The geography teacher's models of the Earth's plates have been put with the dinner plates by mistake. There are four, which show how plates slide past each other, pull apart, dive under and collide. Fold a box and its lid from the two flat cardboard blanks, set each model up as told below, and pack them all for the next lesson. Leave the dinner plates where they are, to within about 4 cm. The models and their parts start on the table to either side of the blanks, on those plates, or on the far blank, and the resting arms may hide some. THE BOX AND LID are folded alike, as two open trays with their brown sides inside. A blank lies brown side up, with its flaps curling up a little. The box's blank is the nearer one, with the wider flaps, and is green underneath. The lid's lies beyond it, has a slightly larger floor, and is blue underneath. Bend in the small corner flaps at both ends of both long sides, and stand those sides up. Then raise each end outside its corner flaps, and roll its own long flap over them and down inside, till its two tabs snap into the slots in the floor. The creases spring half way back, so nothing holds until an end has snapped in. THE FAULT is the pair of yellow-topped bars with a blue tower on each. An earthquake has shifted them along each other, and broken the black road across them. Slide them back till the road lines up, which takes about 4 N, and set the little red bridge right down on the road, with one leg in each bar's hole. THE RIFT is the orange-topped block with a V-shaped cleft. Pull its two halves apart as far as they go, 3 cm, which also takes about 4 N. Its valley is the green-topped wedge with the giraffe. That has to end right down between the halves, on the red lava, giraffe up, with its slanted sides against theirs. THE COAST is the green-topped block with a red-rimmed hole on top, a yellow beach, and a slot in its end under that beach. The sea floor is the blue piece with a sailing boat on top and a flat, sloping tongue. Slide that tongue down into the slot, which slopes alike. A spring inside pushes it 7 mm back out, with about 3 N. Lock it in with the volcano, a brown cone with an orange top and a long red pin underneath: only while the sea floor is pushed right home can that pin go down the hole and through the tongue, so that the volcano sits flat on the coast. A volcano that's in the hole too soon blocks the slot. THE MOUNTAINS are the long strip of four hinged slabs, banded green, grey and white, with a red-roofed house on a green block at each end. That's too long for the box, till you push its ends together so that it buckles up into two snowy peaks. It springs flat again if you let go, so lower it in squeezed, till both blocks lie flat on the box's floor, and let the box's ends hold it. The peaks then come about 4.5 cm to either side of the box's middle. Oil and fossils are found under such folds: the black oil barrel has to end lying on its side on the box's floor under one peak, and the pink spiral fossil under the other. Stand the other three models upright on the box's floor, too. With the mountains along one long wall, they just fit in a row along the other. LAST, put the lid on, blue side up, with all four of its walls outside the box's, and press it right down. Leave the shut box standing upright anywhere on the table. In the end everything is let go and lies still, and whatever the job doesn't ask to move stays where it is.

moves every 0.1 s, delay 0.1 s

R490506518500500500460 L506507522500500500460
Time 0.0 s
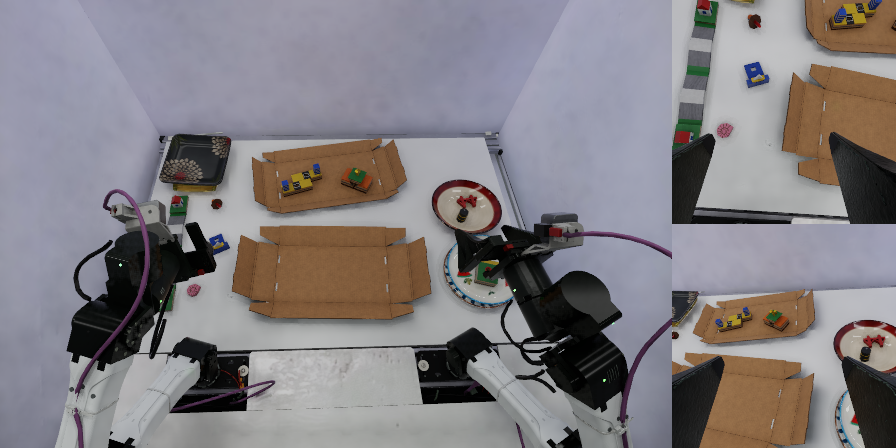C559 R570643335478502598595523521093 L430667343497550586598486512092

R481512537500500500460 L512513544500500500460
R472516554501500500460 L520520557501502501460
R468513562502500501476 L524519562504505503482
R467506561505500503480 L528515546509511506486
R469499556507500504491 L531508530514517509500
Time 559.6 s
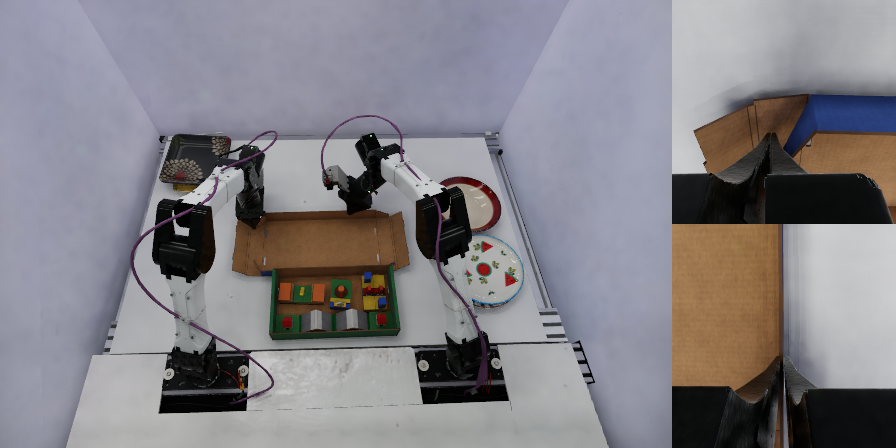C559 R515731403440580491500511599002 L447734396498598518600501503000

L505466507505499496500
L504469506504499496500
L503471504504499496500
L503470504504500496500
L504469506505500496500
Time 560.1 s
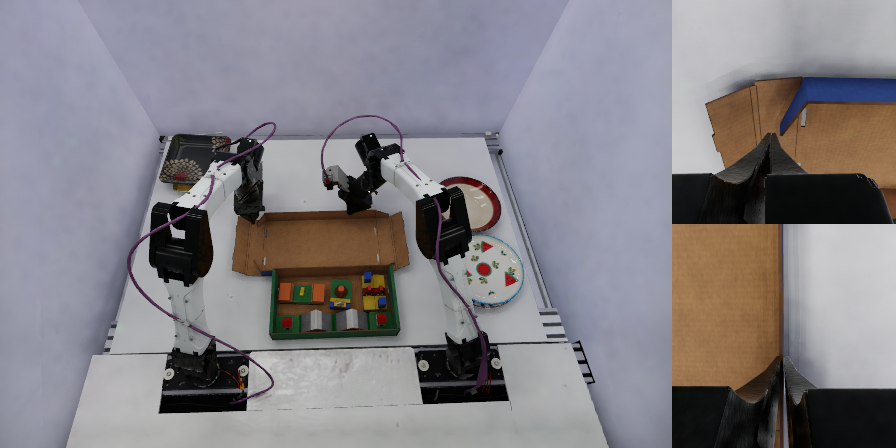C559 R515731403440580491500511599002 L447728395498598518600501503000

L505469507505500496500
L504471506505500496500
L504472505505500496500
L503473505505500496500
L504475506505500496500
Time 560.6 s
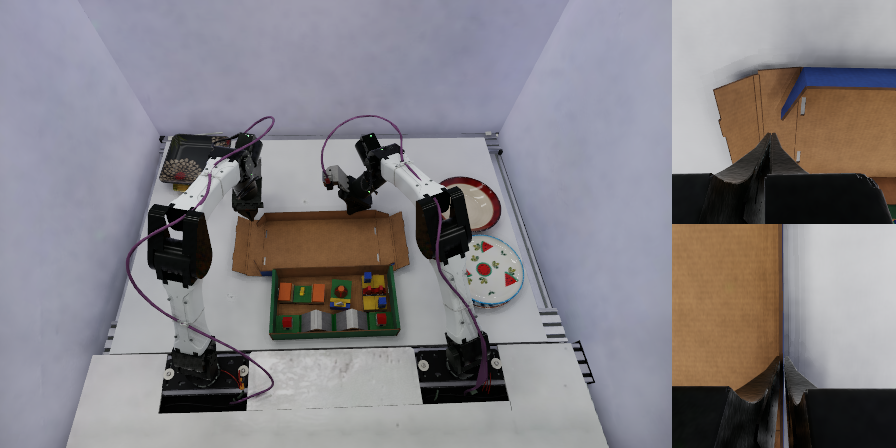C559 R515731403440580491500511599002 L447724395498598518600501503000

L504477508505500496500
L504480508505500496500
L504482507505500496500
L504483507505500496500
L504483507505500496500
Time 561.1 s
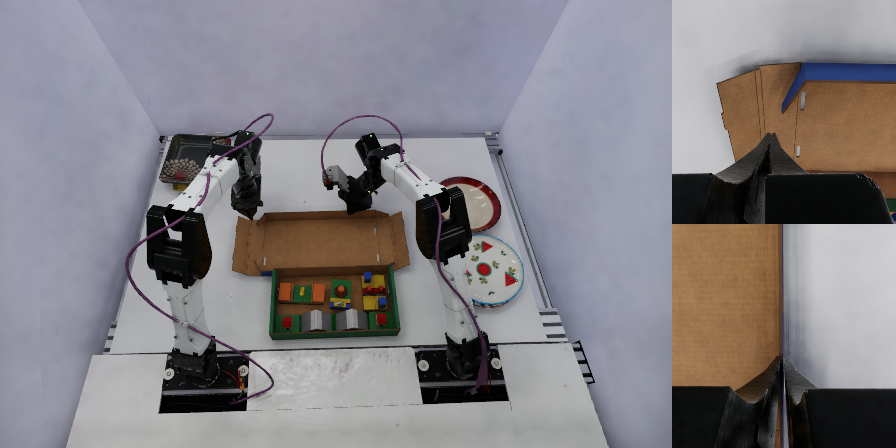C559 R515731403440580491500511599002 L447722395498598518600501503000

L504483507505500496500
L504483507505500496500
L504483507505500496500
L504483507505500496500
L504484507505500496500
L503488506504500497500
L502494503
L501500502
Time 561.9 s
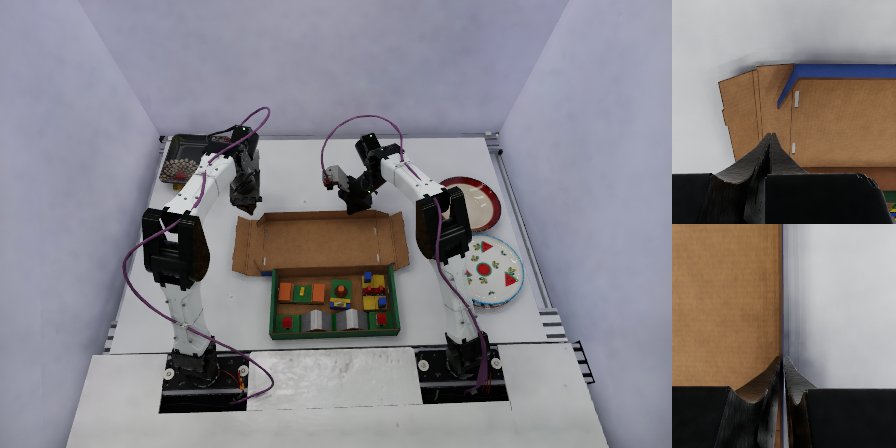C559 R515731403440580491500511599002 L448717397502597522600498503000

L501502501
L501502501
L500502501
L500502501
L501502501
L501502501
L501502501
L500502501
L501502501
L501502501
L501502501
L500502501
L488502493500500496540
L476503484500500493540
L468503478500500491534
L464503476501501490500
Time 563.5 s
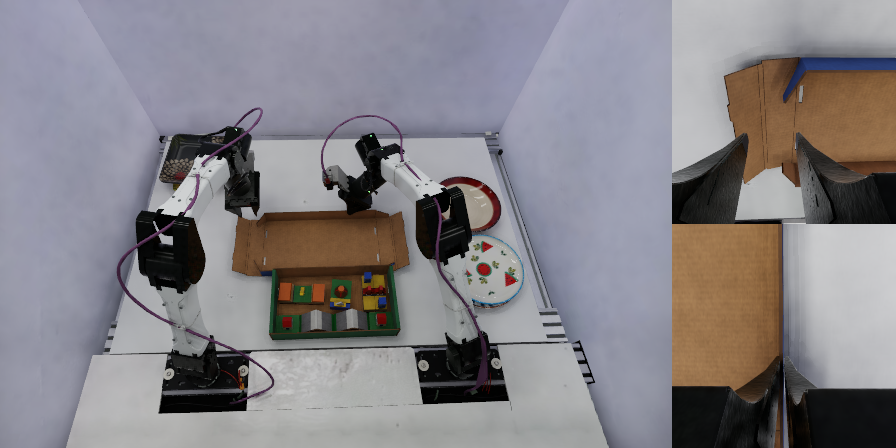C559 R515731403440580491500511599002 L441717392506598521600493506040

L468503479503503488500
L473507480502505488500
L475513480502505489500
L477518482502506489500
L488529487501506493500
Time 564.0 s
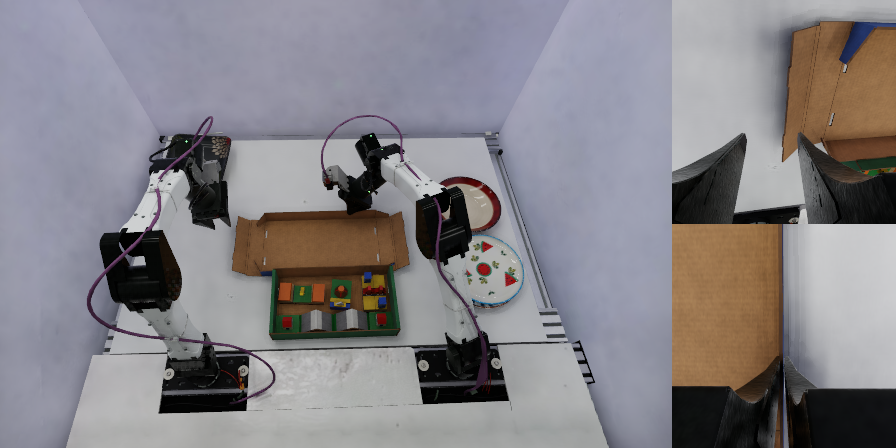C559 R515731403440580491500511599002 L427717383517596523598481508041

L497535495501506496500
L504530502502505498500
L507530504502505499500
L506530505501504500500
L506532503500504500500
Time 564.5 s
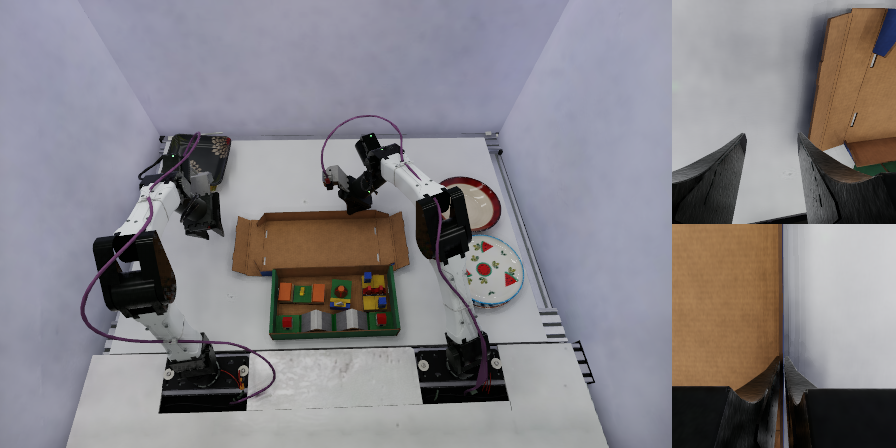C559 R515731403440580491500511599002 L424723381519595524597479506041

L506530501499503500500
L506531500498503501500
L506531499498503501500
L505531499497503501500
L504529498496502501500
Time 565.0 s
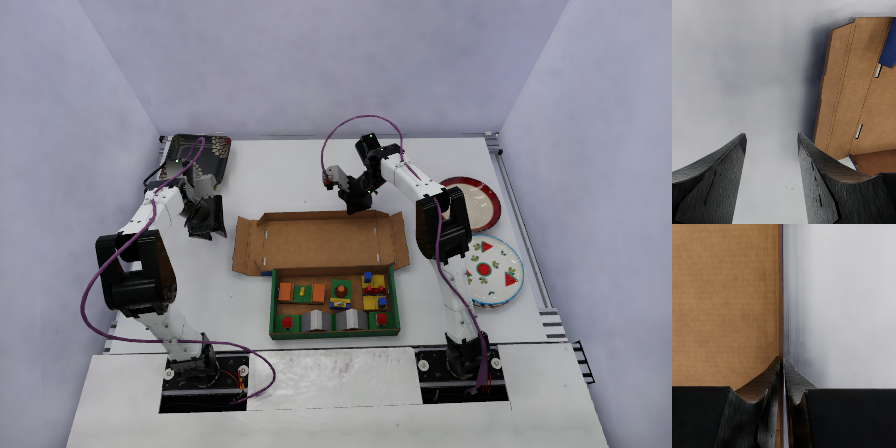C559 R515731403440580491500511599002 L425727382519594527598479504041

L503529498496502501500
L503529497496502501500
L503530495496502501500
L503528495496502501500
L504525495496502501500
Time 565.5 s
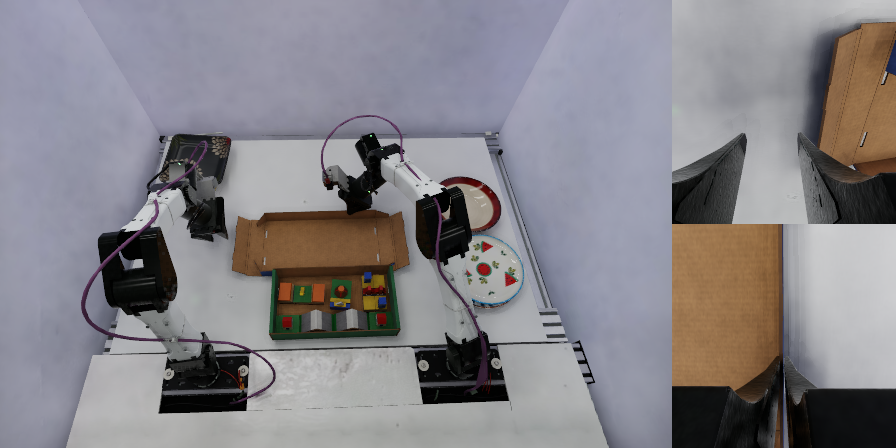C559 R515731403440580491500511599002 L425730383519594527598479504041

L503523496496502501500
L504522496496502501500
L504522495495502501500
L504522494495502501500
L503522494495502501500
L503521494495502501500
L503521494495502501500
L503521494495502501500
L503521494495502501500
L504521494495502501500
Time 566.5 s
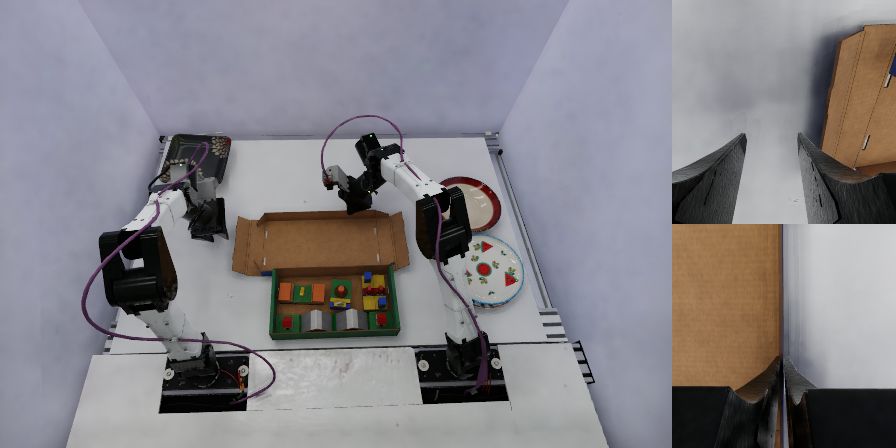C559 R515731403440580491500511599002 L425731383518595527598480504041

L503519494496501500500
L502513496
L500505499
L500504501
L500504500
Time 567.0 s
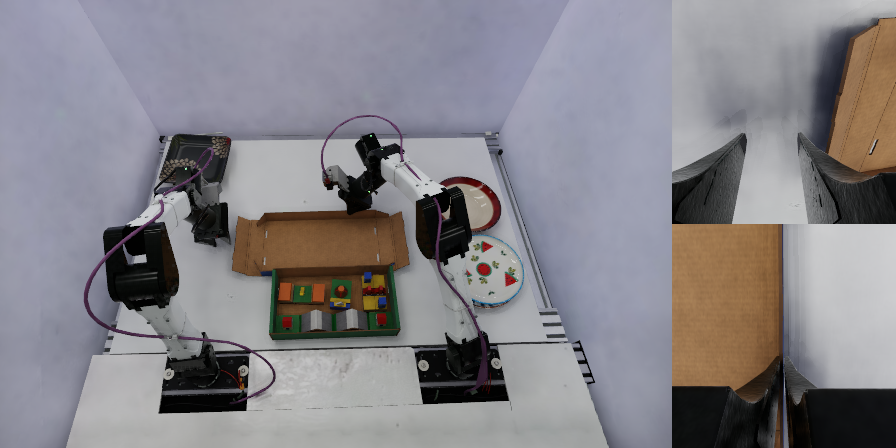C559 R515731403440580491500511599002 L425735382519595523598480503041

L500504499
L500504499
L500504499
L500504499
L500504499
L500504499
L500504498
L500503498
L507502499499500495500
